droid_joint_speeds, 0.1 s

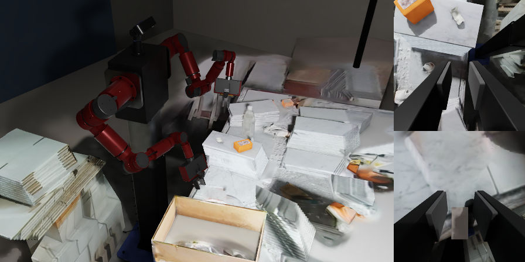R joints 130 -97 9 70 13 -88 -82, 393 -179 19, 40 -16 -90, -37 -93 0, 32. L joints -123 -108 108 -114 -22 138 42, 397 249 270, 3 -38 -93, -100 -9 1, 22. Camera 869 -1536 1344, -28 78 -56, 94 34 0

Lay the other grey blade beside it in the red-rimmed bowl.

[-0.01, 0.00, -0.01, 0.00, -0.01, 0.00, 0.01, 0.59, 0.00, 0.00, 0.00, 0.00, 0.00, 0.00, 0.00, 0.72]
